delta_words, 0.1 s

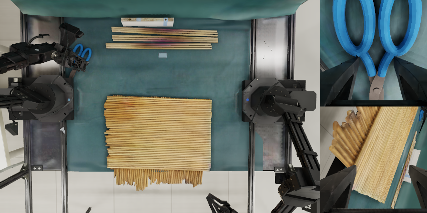R 209 752 -415, -74 44 50, -36 -90 26, 60. L -366 837 169, 1 100 2, 91 0 -42, 37. Camera 850, 1 100 -3, 100 -1 0

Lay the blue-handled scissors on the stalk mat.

R right 0 open 1 L left 4 down 2 near 6 tipnear 1 close 37
